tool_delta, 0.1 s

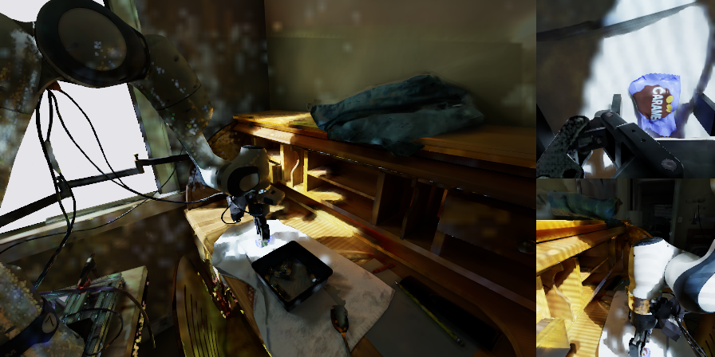R -53 505 630, 0 100 -1, -28 1 96, 65. Camera 532, -2 39 92, 100 6 0

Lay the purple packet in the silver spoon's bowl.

R498502515500500500501
